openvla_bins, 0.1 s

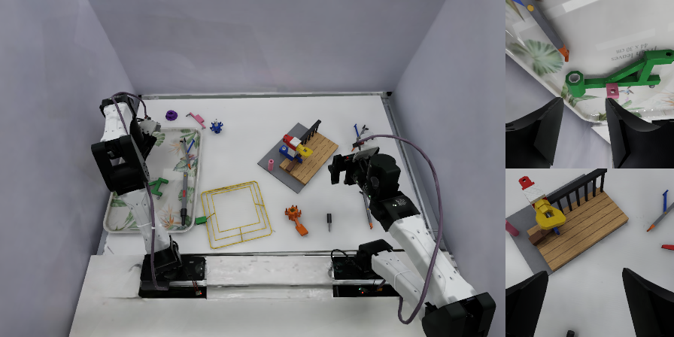R 283 -15 884, -24 -58 78, 97 -22 13, 82. L -422 -23 1018, -8 55 83, 94 33 -13, 47. Camera 959, 0 -50 -87

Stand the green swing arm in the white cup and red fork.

128 128 128 128 128 128 255 126 129 128 127 126 127 148
